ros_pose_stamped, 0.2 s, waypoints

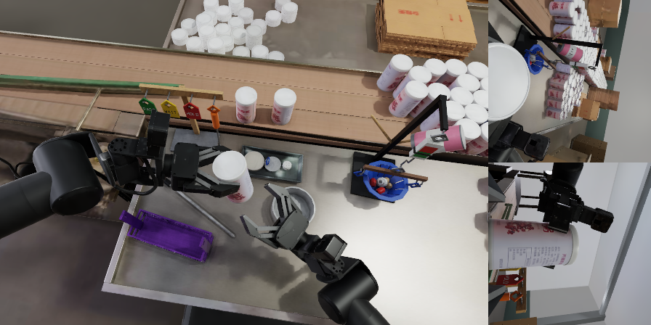R 334 39 222, 46 81 35, 87 -49 0, 82. L 365 87 289, 13 -96 -23, -97 -17 16, 63. Camera 156 37 785, 42 6 -90, 14 -99 0
right_pose: {position: {x: 0.3335, y: 0.0392, z: 0.2218}, orientation: {x: -0.493, y: -0.286, z: -0.710, w: 0.414}}
right_gripper: {position: 0.0816}
left_pose: {position: {x: 0.3650, y: 0.0871, z: 0.2890}, orientation: {x: 0.634, y: -0.464, z: 0.431, w: 0.444}}
left_gripper: {position: 0.0635}

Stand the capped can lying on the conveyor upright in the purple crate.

right_pose: {position: {x: 0.3295, y: 0.0197, z: 0.2096}, orientation: {x: -0.514, y: -0.295, z: -0.697, w: 0.403}}
right_gripper: {position: 0.0817}
left_pose: {position: {x: 0.3498, y: 0.1093, z: 0.2685}, orientation: {x: 0.661, y: -0.449, z: 0.442, w: 0.407}}
left_gripper: {position: 0.0230}
